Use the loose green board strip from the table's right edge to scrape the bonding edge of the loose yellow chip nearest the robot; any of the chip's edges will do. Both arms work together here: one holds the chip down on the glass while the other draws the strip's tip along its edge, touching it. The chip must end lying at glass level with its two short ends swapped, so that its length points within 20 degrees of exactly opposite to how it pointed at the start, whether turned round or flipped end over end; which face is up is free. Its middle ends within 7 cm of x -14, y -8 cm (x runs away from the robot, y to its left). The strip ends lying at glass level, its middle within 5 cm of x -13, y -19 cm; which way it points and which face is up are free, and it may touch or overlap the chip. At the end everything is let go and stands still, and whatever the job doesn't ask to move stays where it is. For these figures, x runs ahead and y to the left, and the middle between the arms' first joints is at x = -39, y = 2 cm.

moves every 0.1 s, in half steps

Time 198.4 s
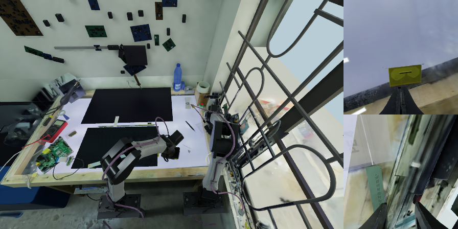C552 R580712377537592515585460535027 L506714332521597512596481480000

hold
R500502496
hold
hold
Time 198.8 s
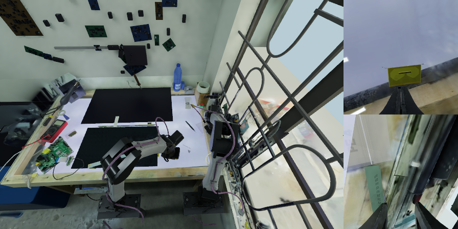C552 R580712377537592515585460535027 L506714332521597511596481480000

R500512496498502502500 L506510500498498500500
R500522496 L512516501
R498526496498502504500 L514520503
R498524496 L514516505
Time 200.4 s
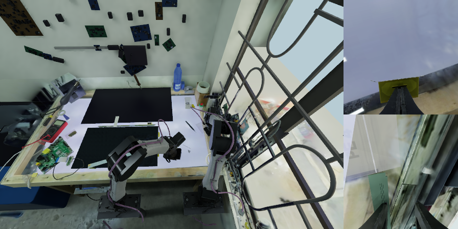C552 R580718377537592514585461536027 L509719333522597511596481481000

R495512492 L494506498
R495512492 L494504498
R495510492 L496504498
R493510491 L494504498
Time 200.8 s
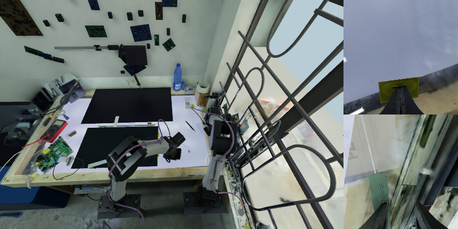C552 R580718377537592514585460535027 L509719333522597511596481481000

R487514487 L494504498
R483516485 L494504498
R480516480498506504500 L494504498
R476516478496510506500 L494504498
R472516474494514505500 L494504498
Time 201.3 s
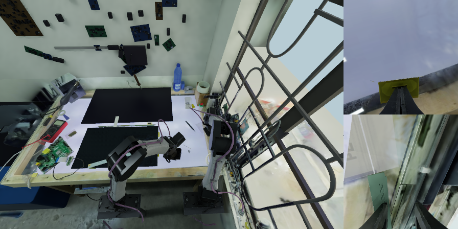C552 R580718377540591515585458532026 L509719333522597511596481481000

R468516469493518507500 L496504498
R464516469493518507500 L494504498
R465516465491518507500 L494504498
R465516463491518509500 L494504498
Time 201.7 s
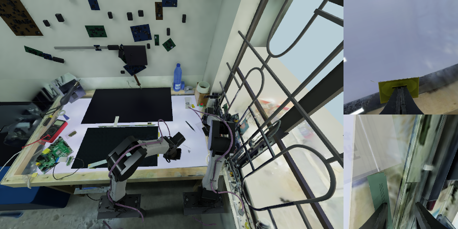C552 R578717377541590514587456524026 L509719333522597511596480481000

R467516461489516509500 L494504498
R471512463489512509500 L494504498
R473510464487508509500 L494504498
R475498466487506509500 L494504498
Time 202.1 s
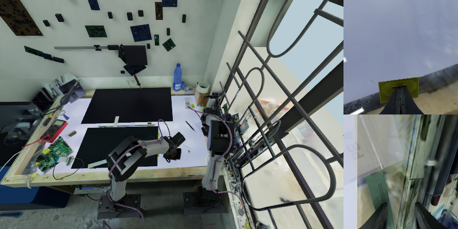C552 R576717376542590513588456519026 L509719333522597511596480481000

R477488468487504511500 L494504498
R476486470484498523500 L494504498
R476486476483494535500 L494504498
R475486484482488549500 L494504498
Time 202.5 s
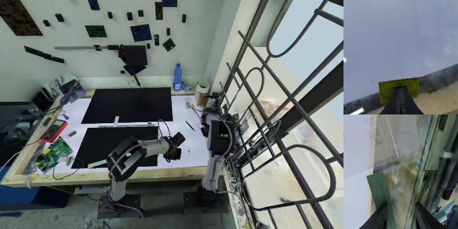C552 R573717373533594507592466522026 L509719333522597511596480481000

R477486490483484559500 L494504498
R476490494483482559500 L494504498
R471498492483482557500 L494504498
R467500487485484541500 L494504498
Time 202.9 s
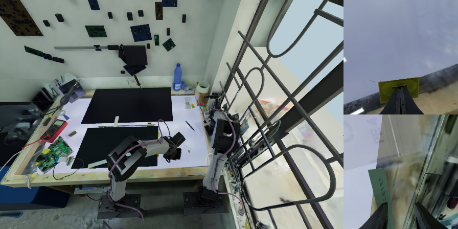C552 R574717373510600502596490527026 L509719333522597511596480481000

R471496488490488527500 L494504498
R477490490495490518500 L494504498
R484488497497494512500 L494504498
R488488499499494508500 L494504498
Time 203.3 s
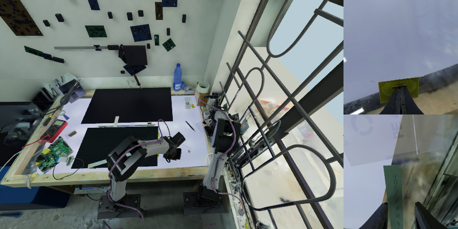C552 R571717372502600499595498530026 L509719333522597511596480481000

R490488501500496506500 L494504498
R494490501 L494504498
R496492502 L494504498
R498494500 L494504498
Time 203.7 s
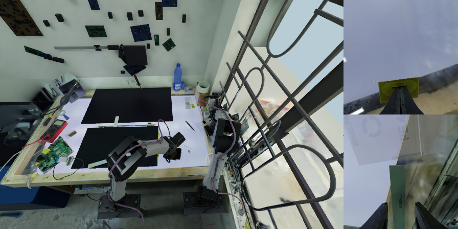C552 R571716372500600499595501531026 L509719333522597511596480481000

L494504498
L494504498
L494504498
L494504498
R500506500500500498508 L494504498
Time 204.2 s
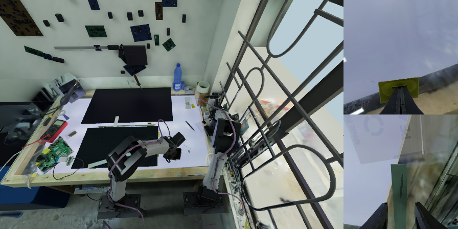C552 R570716372499600499595501532028 L509719333522597511596480481000

R498512500500500498508 L494504498
R498518500500498498505 L494504498
R500518500 L494504498
R500522498 L494504498
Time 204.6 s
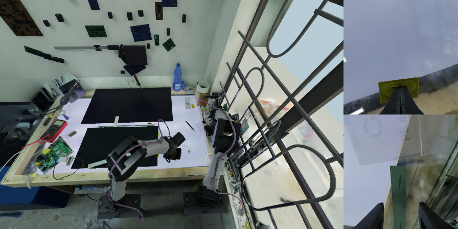C552 R570716372500600499595501532034 L509719333522597511596480481000

R500526496 L494504498
R500530496 L494504498
R498530496 L494504498
R498528496 L494504496
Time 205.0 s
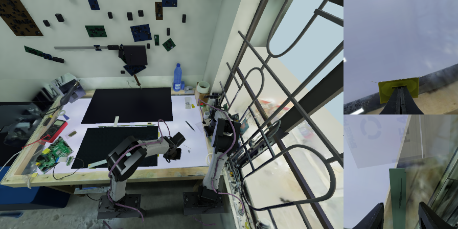C552 R570718372500600500595500532034 L509719333522597511596480481000

R498524496 L494504498
R500520496 L494504498
R500518496 L494504498
R499518494 L494504498
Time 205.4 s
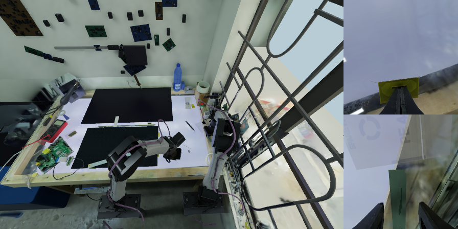C552 R571718372500600500595500532034 L509719333522597511596480481000

R499518494 L494504498
R498516496 L494504498
R500510498 L494504498
R500506500 L494504498
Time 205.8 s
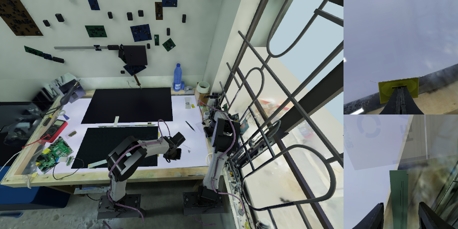C552 R570720372500600499595501532034 L509719333522597511596480481000

R500506500 L494504498
R500506498 L494504498
R500506498 L494504496
R500506498 L494504498
R498506496 L494504498
R498506496500500500493 L494504498
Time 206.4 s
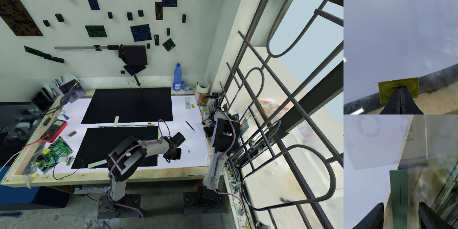C552 R570720372500600499595500532033 L509719333522597511596480481000

R498506496500500500493 L494504496
R498506496498502500486 L494504498
R498506496498502502486 L494504498
R498506496498502502486 L494504496
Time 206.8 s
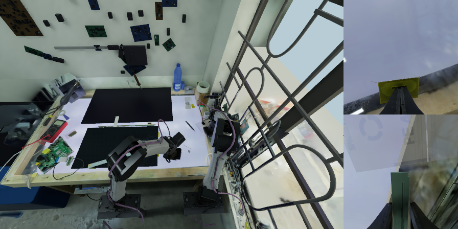C552 R570720372500600500595500532016 L509719333522597511596480481000

R500506496498502502490 L494504496
R500506496498502500491 L494504498
R500506496498502500495 L494504496
R500506494498502500495 L494504496
